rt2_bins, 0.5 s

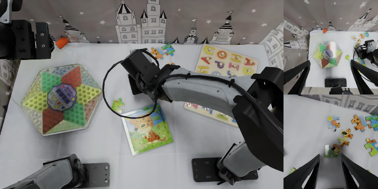R 310 17 42, 50 14 -85, 25 -97 -1, 51. L 271 271 314, 47 0 -88, 0 -100 0, 98. Camera 10 38 684, 35 -3 -94, -4 -100 1

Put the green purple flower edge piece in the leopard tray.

0 128 128 120 128 128 128 122 128 128 128 128 128 128 0
